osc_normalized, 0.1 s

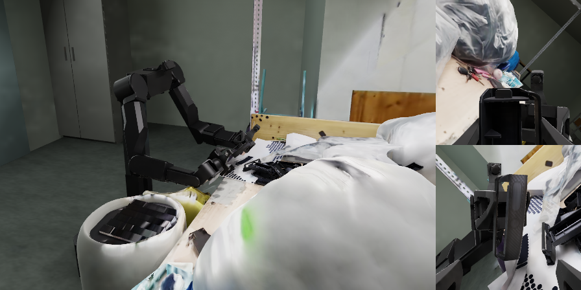R 474 -173 144, 26 96 9, 73 -13 -67, 72. L 519 -69 169, 34 -93 16, -72 -15 67, 42. Camera 984 -1733 795, -32 88 -34, 94 34 0

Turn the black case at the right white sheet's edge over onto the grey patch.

[0.016, 0.072, 0.009, 0.032, 0.011, 0.023, -0.44, -0.003, 0.006, 0.018, -0.083, 0.002, 0.002, 0.30]
